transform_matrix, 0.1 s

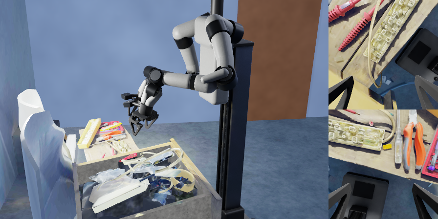R 407 -127 125, 41 8 -91, 21 -98 1, 89. L 461 137 167, 15 -21 -96, -82 -57 0, 89. Base. Camera 945 1620 831, -35 -87 -34, -93 37 0
right matrix: 0.887 0.205 0.413 0.407 0.189 -0.979 0.081 -0.127 0.421 0.006 -0.907 0.125; gripper: 0.089
left matrix: 0.552 -0.820 0.154 0.461 -0.791 -0.573 -0.214 0.137 0.263 -0.004 -0.965 0.167; gripper: 0.089
base: 0.000 0.000 0.000

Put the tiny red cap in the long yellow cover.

right matrix: 0.887 0.205 0.413 0.407 0.190 -0.979 0.079 -0.127 0.420 0.008 -0.907 0.125
left matrix: 0.551 -0.820 0.155 0.461 -0.792 -0.572 -0.213 0.137 0.263 -0.005 -0.965 0.168
base: 0.010 0.000 0.000
